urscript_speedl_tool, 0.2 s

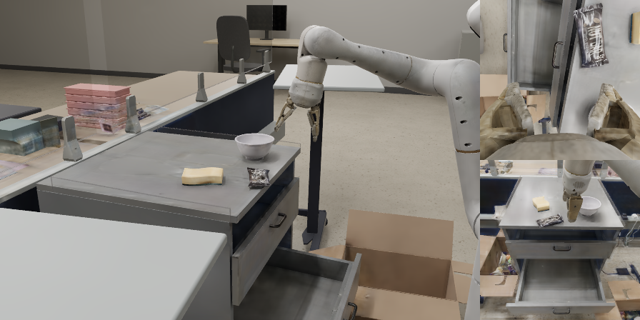R 159 393 1381, -20 98 -2, -96 -19 22, 103. Camera 520, 0 32 95, 100 1 0

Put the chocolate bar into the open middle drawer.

speedl(in_tool([0.079, 0.093, 0.069, 0.13, -0.05, -0.29]), a=5)
rq_move(106)
